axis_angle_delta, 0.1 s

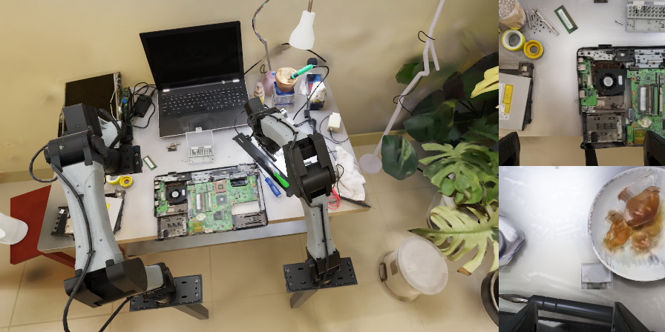R 455 -153 66, 31 -26 -92, -78 -61 -9, 46. L 273 273 306, 43 1 -90, 2 -100 0, 79. Camera -165 -22 972, 51 -3 -86, -11 -99 -2

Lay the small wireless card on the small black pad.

right position: 0.3 0.0 0.0; rotation: -0.59 -0.55 -0.59 1.2; gripper: 4.5
left position: -0.1 0.0 0.8; rotation: 0.09 -0.88 -0.46 1.6; gripper: 7.8
